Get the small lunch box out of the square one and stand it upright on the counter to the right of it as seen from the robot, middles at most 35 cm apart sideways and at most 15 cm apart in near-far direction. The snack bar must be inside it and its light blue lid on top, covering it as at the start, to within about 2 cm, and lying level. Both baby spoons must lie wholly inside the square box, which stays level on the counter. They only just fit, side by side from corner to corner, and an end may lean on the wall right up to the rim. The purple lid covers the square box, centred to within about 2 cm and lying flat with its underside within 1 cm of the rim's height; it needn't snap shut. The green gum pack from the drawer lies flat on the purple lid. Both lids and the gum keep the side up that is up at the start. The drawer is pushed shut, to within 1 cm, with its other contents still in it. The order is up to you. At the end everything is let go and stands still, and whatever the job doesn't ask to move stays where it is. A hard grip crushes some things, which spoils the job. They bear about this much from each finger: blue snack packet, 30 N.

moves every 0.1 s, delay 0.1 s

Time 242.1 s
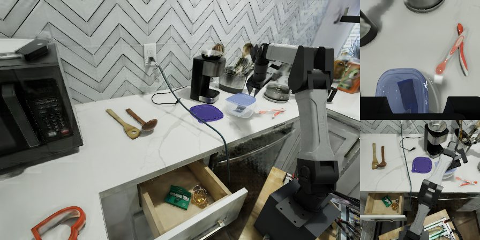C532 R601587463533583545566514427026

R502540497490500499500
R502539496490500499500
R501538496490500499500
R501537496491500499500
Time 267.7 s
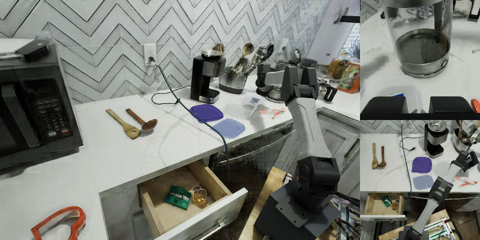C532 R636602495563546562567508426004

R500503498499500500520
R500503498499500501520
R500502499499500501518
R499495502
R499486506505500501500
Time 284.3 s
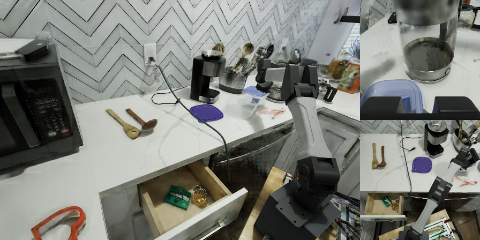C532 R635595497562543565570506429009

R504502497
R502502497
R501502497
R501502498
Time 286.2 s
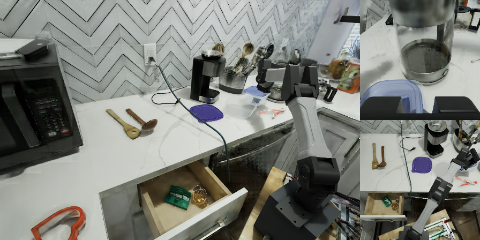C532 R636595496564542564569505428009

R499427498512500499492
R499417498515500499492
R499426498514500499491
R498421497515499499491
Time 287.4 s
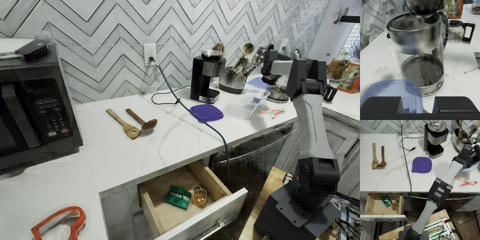C532 R639582494566538565568508427009

R499513506
R497514506500497501492
R496510507501497501492
R497505508502497501492
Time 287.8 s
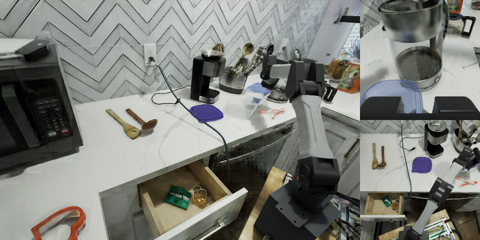C532 R640590493566542563568504426009

R497502509503497501492
R496501509503497501492
R496498509503497501492
R497497509504497501492
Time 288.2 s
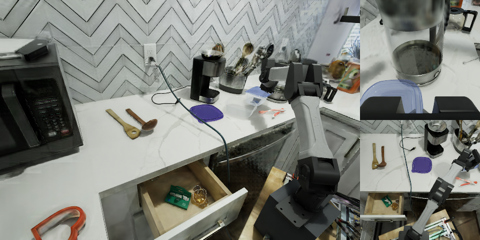C532 R640594493566543562568502426009

R497497509504497501492
R496499509503497501492
R496500509503497501492
R496500508503497501492
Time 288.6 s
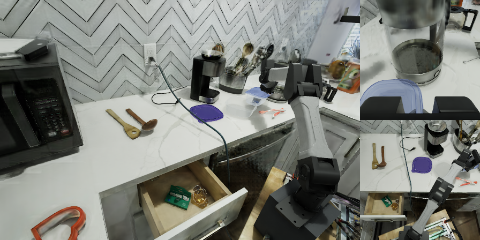C532 R640595493566543562568502426009

R496500508503497501492
R496500508502497501492
R496500507502497501492
R496500507502497501492
R496500507502498501492
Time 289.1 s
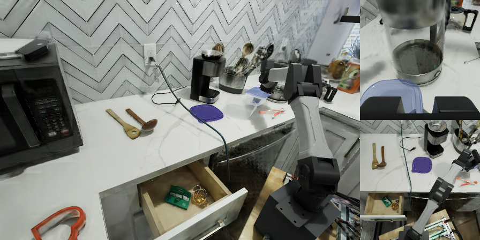C532 R640595494566543562568503426009

R496499506
R497499504
R497499502
R497499501
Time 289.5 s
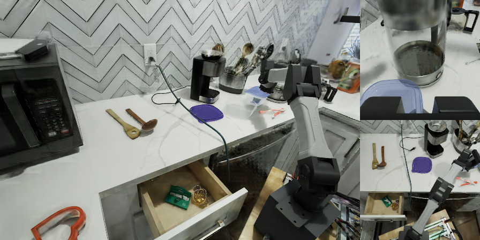C532 R640595495566542563568504427009

R497499501
R497499501
R498499501
hold
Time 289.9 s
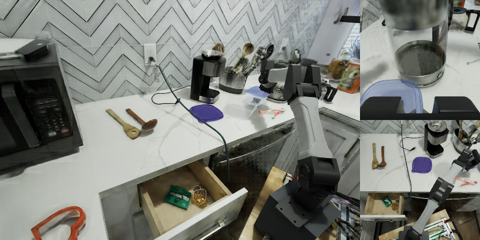C532 R640595495565542564569504427009

hold
hold
hold
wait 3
R500499499500500500514
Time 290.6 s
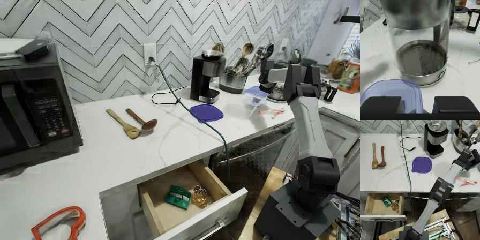C532 R639595496564542564569505428009

R500499499500500500511
R500499499500500500510
hold
hold
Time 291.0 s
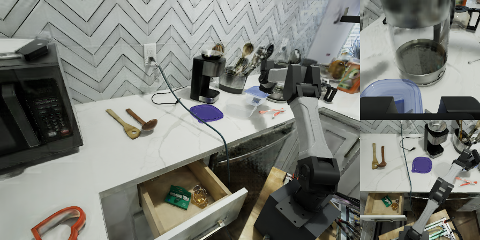C532 R639595495564543564569504428018

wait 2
R500484500503500500500
R500471500505500499500
R500457500508500499500
R500444500510500499500
R501421499514500499500
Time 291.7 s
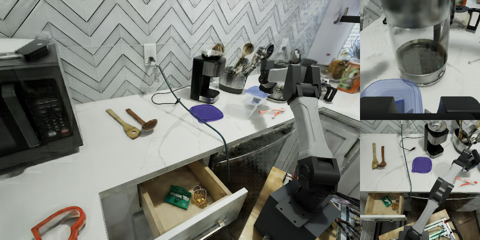C532 R639595495564543564569504428018

R500423499514500499500
R500429500514500499500
R500417499516500498500
R500417497517501502500
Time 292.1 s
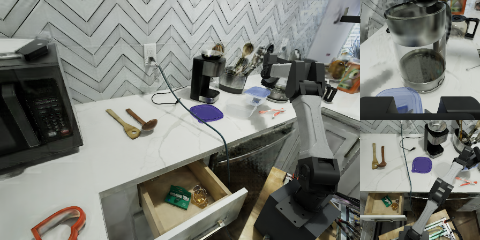C532 R639585495564539566569508428018

R500427497515501502500
R499422494517501506500
R500439493514502510500
R501456491511503513500
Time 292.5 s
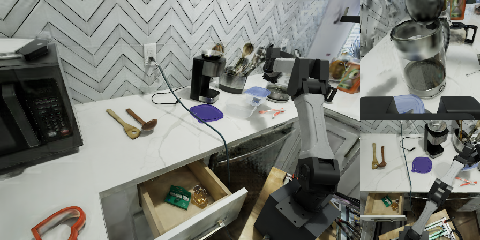C532 R638575495563538568569515429018

R502473490508505516500
R503487487505506519500
R501492484504507521500
R500495484503508523500
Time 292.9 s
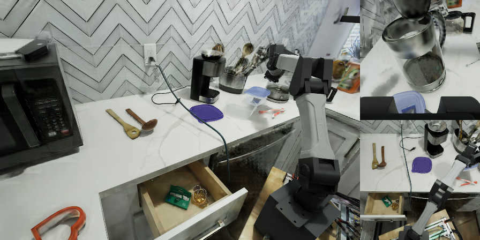C532 R638577492560546566563524426018

R498496482503510523500
R497493482503511524500
R497497481502512523505
R496500479501512522505
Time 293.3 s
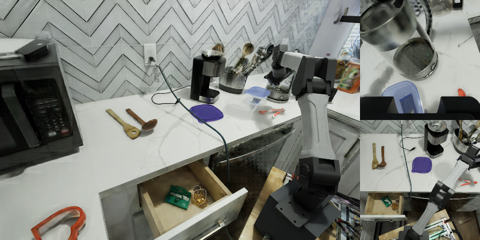C532 R638581487554560559550534420019

R497504479499513521500
R496507478498513520500
R497504480498513518500
R498503483499513516500
